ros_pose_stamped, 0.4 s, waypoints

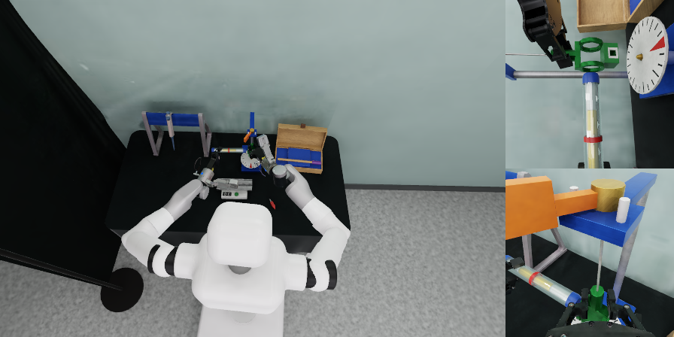R 613 13 191, 78 53 -32, 56 -83 0, 23. L 597 173 153, 96 -27 -10, -10 -1 -99, 24. Camera -157 -39 1333, 49 3 -87, 8 -100 1
right_pose: {position: {x: 0.6130, y: 0.0126, z: 0.1914}, orientation: {x: -0.778, y: -0.237, z: -0.556, w: 0.171}}
right_gripper: {position: 0.0234}
left_pose: {position: {x: 0.5973, y: 0.1727, z: 0.1532}, orientation: {x: -0.458, y: 0.583, z: -0.543, w: 0.395}}
left_gripper: {position: 0.0237}

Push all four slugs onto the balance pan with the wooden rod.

right_pose: {position: {x: 0.5878, y: -0.0216, z: 0.2045}, orientation: {x: -0.776, y: -0.262, z: -0.553, w: 0.154}}
right_gripper: {position: 0.0344}
left_pose: {position: {x: 0.5487, y: 0.1670, z: 0.1496}, orientation: {x: -0.469, y: 0.583, z: -0.546, w: 0.377}}
left_gripper: {position: 0.0050}
